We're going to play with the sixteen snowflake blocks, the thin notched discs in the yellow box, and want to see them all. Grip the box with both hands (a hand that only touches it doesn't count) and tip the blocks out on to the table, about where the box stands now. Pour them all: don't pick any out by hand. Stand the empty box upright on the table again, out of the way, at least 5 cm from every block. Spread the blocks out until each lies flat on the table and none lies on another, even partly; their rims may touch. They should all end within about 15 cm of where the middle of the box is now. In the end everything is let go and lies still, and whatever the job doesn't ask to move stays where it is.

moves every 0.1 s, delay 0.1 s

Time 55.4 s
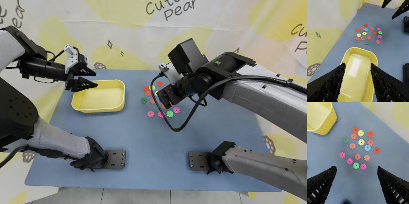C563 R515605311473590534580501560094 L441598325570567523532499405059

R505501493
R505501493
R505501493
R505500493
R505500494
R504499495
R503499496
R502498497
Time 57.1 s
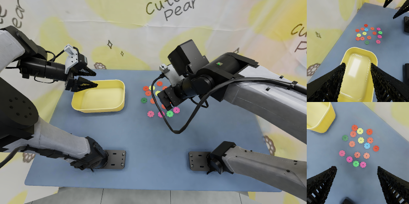C563 R516605310476591533581500559094 L441598325570567523532499405059

hold
hold
hold
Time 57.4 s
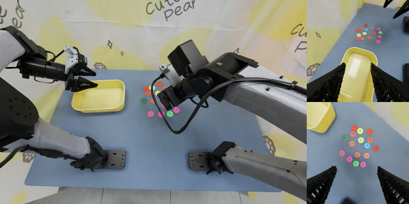C563 R516605309476591533581500559094 L441598325570567523532499405059

done
